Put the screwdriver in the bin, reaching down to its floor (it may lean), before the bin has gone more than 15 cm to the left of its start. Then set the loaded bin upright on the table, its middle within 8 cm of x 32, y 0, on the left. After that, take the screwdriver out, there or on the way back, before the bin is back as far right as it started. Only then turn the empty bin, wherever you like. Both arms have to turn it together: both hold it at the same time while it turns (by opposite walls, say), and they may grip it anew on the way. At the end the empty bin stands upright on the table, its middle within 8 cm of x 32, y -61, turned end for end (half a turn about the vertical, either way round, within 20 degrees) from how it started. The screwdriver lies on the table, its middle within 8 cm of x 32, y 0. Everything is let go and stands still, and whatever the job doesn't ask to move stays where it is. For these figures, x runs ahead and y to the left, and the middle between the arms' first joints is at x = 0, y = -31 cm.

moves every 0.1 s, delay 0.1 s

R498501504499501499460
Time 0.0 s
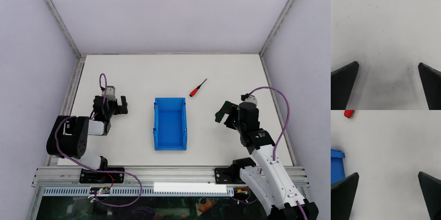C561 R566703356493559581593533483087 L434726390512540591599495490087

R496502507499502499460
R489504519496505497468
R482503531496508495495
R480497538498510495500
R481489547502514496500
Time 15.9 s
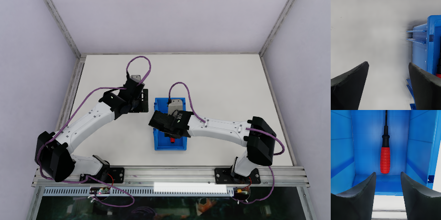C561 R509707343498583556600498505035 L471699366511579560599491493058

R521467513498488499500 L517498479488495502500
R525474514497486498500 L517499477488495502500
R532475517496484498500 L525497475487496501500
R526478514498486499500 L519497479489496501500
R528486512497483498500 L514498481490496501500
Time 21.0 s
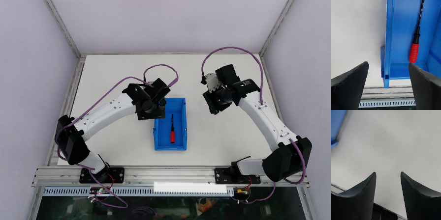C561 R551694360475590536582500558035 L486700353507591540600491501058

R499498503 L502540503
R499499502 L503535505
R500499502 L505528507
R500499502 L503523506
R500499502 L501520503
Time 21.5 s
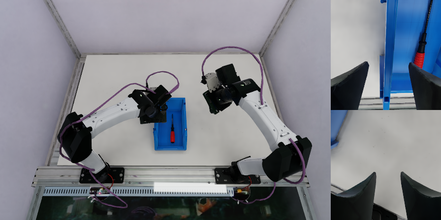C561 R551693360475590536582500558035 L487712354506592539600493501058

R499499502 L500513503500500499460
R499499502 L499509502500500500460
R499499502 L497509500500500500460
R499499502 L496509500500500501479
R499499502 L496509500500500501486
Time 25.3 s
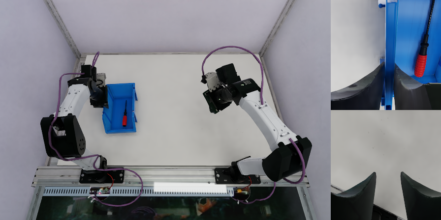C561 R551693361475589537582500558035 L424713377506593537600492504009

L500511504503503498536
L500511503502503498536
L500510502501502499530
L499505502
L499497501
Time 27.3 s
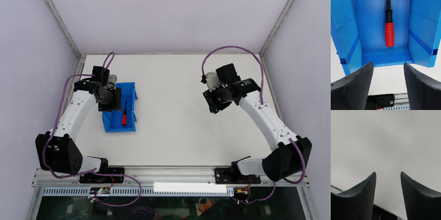C561 R551693361475589537582500558035 L441702364511593536599489497043

L503502486
L503502486
L503502486
L501501488
L499500490
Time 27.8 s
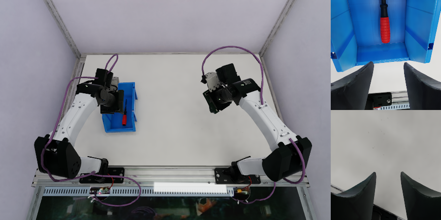C561 R551693361475589537582500558035 L443702361511593536599489497043

L497501492
L496501492
L496501492
L496501492
L496501492
L497501492
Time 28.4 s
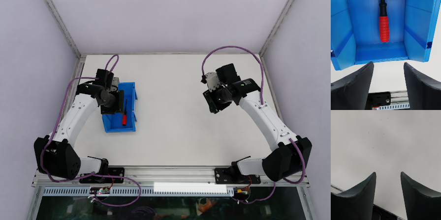C561 R551693361475589537582500558035 L443702361511593536599489498043

L497501493
L498501496
L499501498
L499502498
L499501498
L499501498
L499501498
L499501498
L499501498
L500501499
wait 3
L501507501499500499492
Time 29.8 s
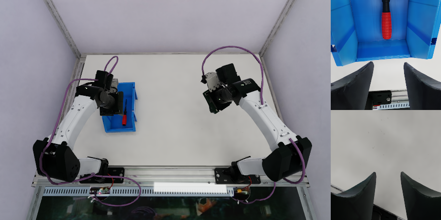C561 R551693361475589537582500558035 L442702359510593536600490499043

L501513503500499499492
L502527507500499499494
L504536514501498499500
L505540520503497499500
L506543524504497499500
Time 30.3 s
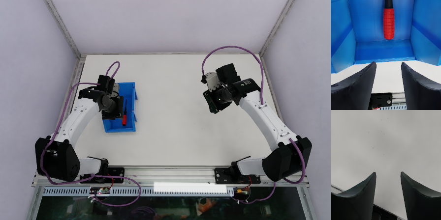C561 R551693361475589537582500558035 L442712357509594532600491501036

L506544526505497499500
L506536525505497499500
L506530525506497499500
L506525524506498499500
L504520520505498499500
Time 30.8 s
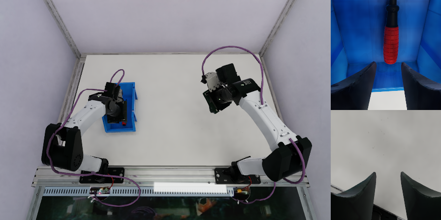C561 R551693361475589537582500558035 L443727361507594533600491504036

L503517516504499499500
L502513513504499499500
L502512510503500499500
L501512509
L501511508
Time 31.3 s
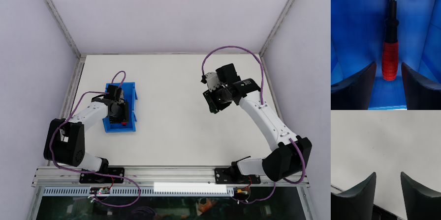C561 R551693361475589537582500558035 L444731363508594535599490504036

L501511508502500500464
L501511508502500500464
L503510507501500499477
L503510505500500499478
L503510505500500499478
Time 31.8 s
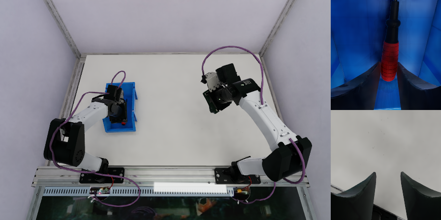C561 R551693361475589537582500558035 L444731364507593536599491505022

L503510505500500499478
L503506505
L503502505
L503484505
L503466505
L500444505
L498426507503501498490
L483424501502502496490
L467431493500503494490
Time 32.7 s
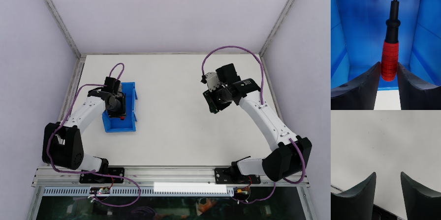C561 R551693361475589537582500558035 L444713367507592539599490505022

L456452487497505494490
L457468484496508493490
L464477485497511492490
L479483490499512492490
L478485495502512492490
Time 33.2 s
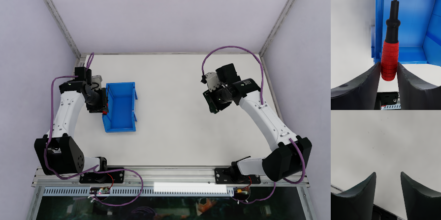C561 R551693361475589537582500558035 L424701362512593535598484509022

L474489497502512491490
L468491498503512490490
L467504502503510491490
L475518505503512491490
L488517507503511492490
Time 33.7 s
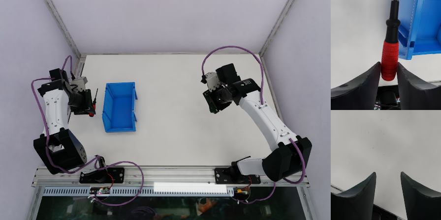C561 R551693361475589537582500558035 L411701360519592534597478505022

L499526510504510494490
L505534514505508495490
L507542517505506496490
L506531518505505496490
L506530522506504497490
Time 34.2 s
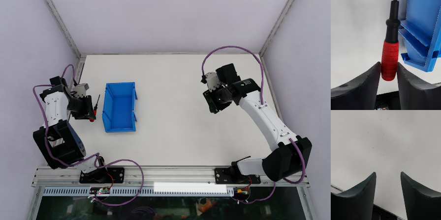C561 R551693361475589537582500558035 L411714359525592529597474500022

L505528523507503497490
L507530521506503497490
L506524517505502496490
L506519517505501497490
L505516516505501497490
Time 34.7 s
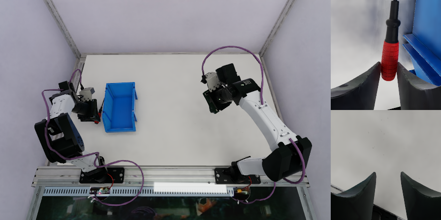C561 R551693361475589537582500558035 L412723362525592531597475497022

L506516515505501496490
L505513512503501496490
L504512510503501496490
L504510510503501496490
L505509508503501496490
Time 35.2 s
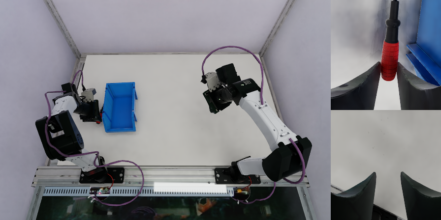C561 R551693361475589537582500558035 L412728364524591533597475497022

L505510507502501496490
L505510507502501496490
L505510507502501496490
L505510506502501496490
L505508506502501496490
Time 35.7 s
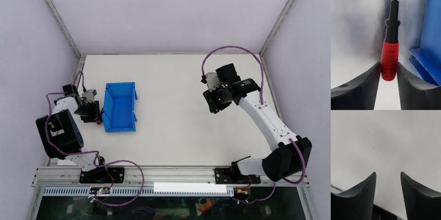C561 R551693361475589537582500558035 L412730364524591533597475497022

L505505507502502496490
L505504507502502496490
L505503506502502496490
L505503506502502496490
L505502506502502496490
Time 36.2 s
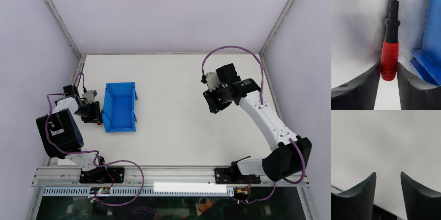C561 R551693361475589537582500558035 L412731364524591533597475497022

L505502506502502496490
L505502506502502496490
L505502506502502496490
L505502506502502496490
L505502506502501496490
L504502505502501497490
L503502503
L502502502
L501503501
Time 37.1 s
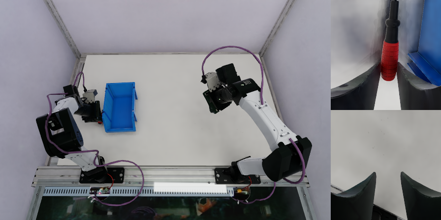C561 R551693361475589537582500558035 L413731366527590535596473496022

L501502501500501499514
L500501500500501499514
L499500500500500499513
L495501500
L492491496
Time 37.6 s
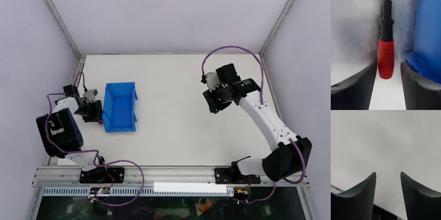C561 R551693361475589537582500558035 L415731366530589535595470496034

L490479493
L488458492
L488437492
L493422497504499505500
L501420495505498507500
